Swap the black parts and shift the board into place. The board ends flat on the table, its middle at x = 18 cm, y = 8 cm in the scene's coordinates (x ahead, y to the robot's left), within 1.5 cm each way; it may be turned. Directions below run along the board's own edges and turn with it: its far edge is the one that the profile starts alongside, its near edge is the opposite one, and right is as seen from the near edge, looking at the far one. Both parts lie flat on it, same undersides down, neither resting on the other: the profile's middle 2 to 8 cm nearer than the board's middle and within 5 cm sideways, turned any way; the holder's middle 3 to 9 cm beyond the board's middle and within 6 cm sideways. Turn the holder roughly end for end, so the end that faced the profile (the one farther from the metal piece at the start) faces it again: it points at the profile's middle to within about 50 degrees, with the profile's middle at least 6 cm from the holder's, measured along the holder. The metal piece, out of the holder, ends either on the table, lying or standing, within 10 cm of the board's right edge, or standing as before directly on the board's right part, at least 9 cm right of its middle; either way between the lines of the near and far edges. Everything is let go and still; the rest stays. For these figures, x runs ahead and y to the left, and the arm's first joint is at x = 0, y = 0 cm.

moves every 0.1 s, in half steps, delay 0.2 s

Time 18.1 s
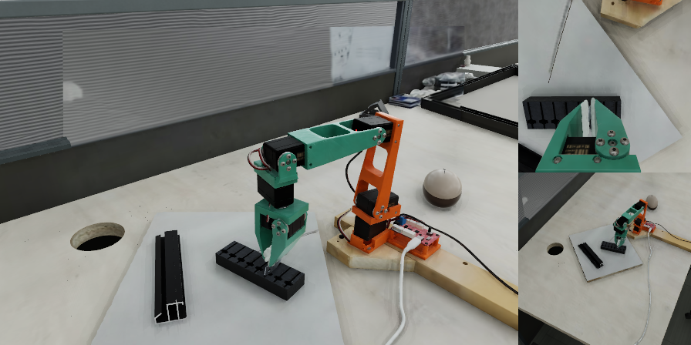C524 R509568348501600503423499564001

R500492500498500505500
R497498497498502505500
R497500499
hold
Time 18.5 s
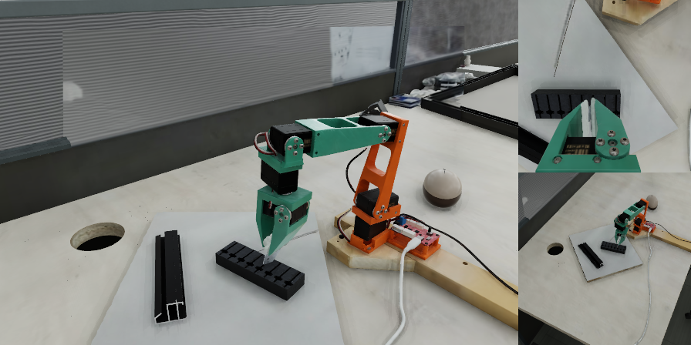C524 R509565348496600500423497564001

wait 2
R502494510499510503500
R504490520499518503500
R502494542498544501500
R502502562499566498500
R501502577498586496500
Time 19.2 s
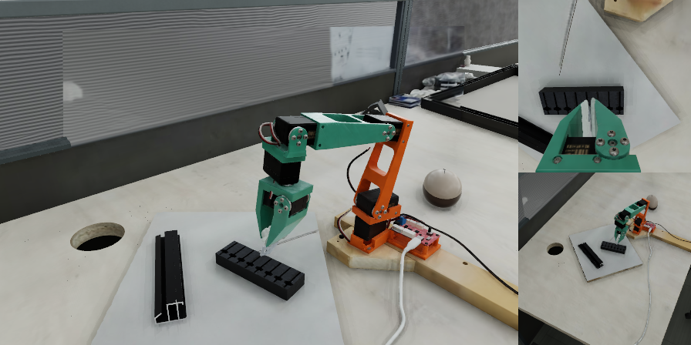C524 R508563350490600498429495570001

R500504584498600496500
R501504586498600494500
R499504587498596494500
R497508588495588493500
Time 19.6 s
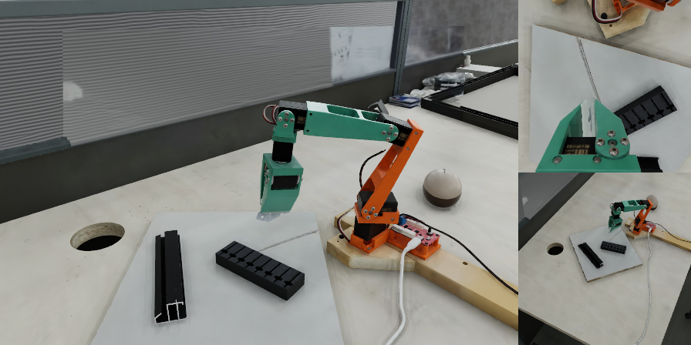C524 R507563367490599503485495599001

R495512588495580493500
R495528588492572490500
R498542590488564487500
R496550580492550492500
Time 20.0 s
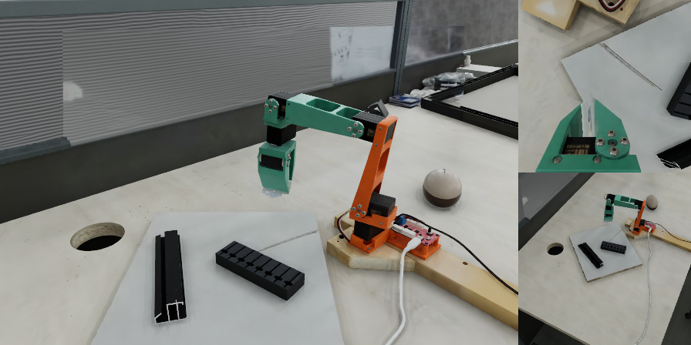C524 R506565386497600505546497589001

R493552568499538498500
R495538541500522500500
R501524519500510500500
R500510504500502500522
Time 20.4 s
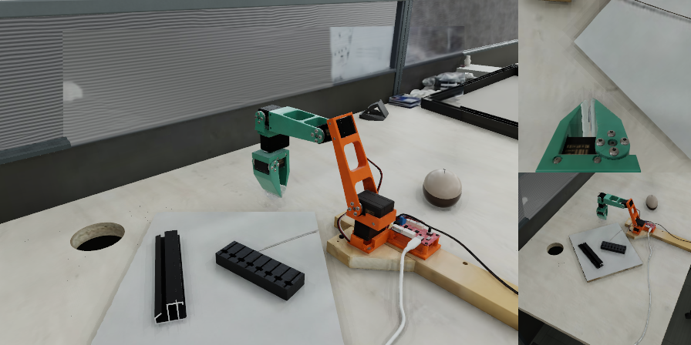C524 R504575401502600500572498569001

R500502500499498498522
R499500498499498498517
hold
hold
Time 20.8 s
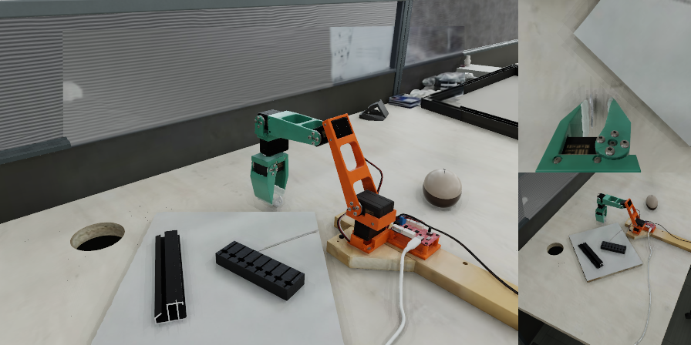C524 R504576402501600501573498568019

R503504501
hold
hold
hold
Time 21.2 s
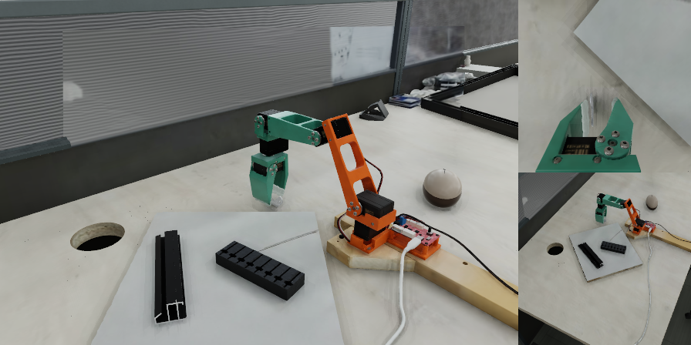C524 R504577403501600501573498568021

hold
R504484498500504500500
R508470499500508500500
R497458486507504506500
R486452476513504512500
R468470444506510508506
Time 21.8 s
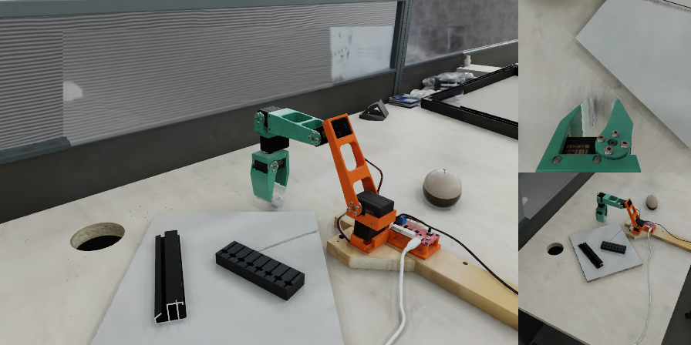C524 R504574402501600501574498567021

R455492417496520502506
R442498405498520512510
R432500403501520523507
R430504399495522526510
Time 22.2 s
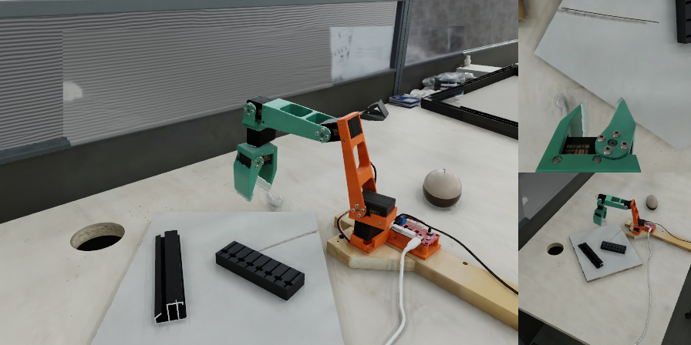C524 R496568389494600506582501557027

R434506397488526524507
R439506400484530519510
R444504402480532515507
R460502430483526511506
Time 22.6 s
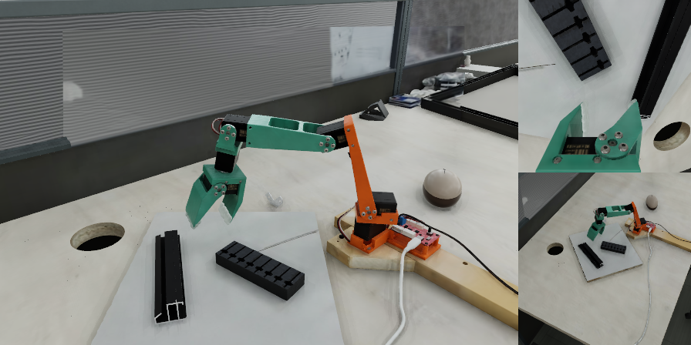C524 R481568368477597504590520538039

R474500457487516512500
R483496481495506509500
R492496490498498505500
R497496497
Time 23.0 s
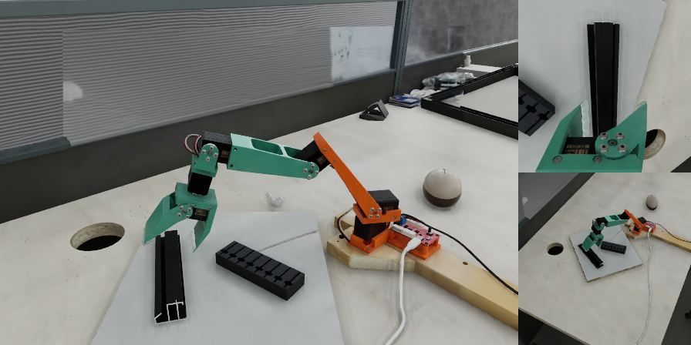C524 R473568355466594497592533520045

hold
hold
hold
hold
